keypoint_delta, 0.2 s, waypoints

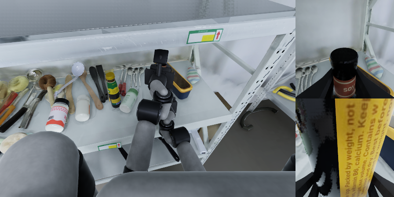R 59 500 491, -21 15 97, 98 0 21, 60. L 59 321 489, 23 3 97, 97 2 -23, 28. Base. Camera 536, 0 72 70, 100 0 0

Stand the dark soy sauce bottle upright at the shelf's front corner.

R500495502511497503492496498 L501494499474496505529497493 B500500500
